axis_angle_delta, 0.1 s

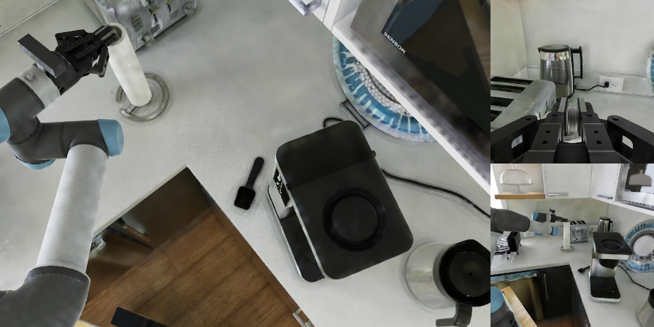R 744 293 317, 93 -31 -21, -32 -95 0, 10. Camera 365 -153 1147, 26 9 -96, 34 -94 0

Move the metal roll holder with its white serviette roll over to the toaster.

position: 0.0 0.0 0.0; gripper: 0.5
